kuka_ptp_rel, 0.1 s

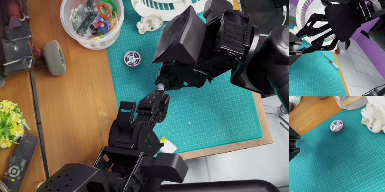R joints -15 -11 18 -68 -121 51 -70, 401 -42 87, -4 52 -86, -52 -74 -42, 14. L joints -9 35 -72 -97 -17 16 20, 364 -24 101, 74 -60 -31, -58 -33 -74, 12. Camera 167 45 1010, 22 -4 -97, -19 -98 0

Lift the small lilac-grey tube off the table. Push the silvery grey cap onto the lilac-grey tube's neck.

R: PTP_REL {A1 0.05, A2 -0.03, A3 -0.06, A4 -0.10, A5 -0.13, A6 0.09, A7 -0.07}
R: GRIP(32.4)
L: GRIP(0.0)
